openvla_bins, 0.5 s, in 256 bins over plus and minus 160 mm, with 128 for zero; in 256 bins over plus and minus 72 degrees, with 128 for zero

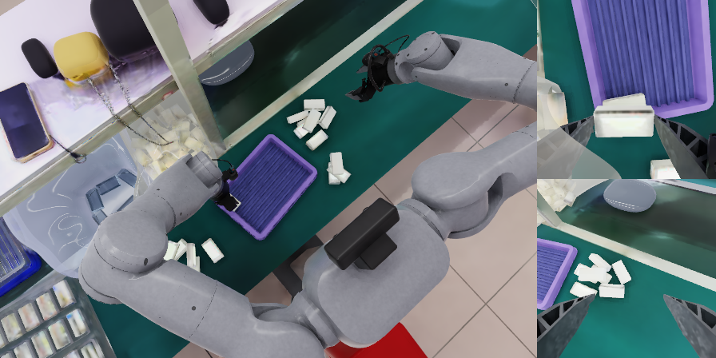R 249 -280 992, -49 -3 87, 46 -86 22, 82. L -133 54 1030, 13 22 97, 65 72 -26, 68. Camera 1089, 0 -23 -97

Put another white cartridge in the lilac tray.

128 128 128 128 128 128 253 148 107 134 139 110 119 178
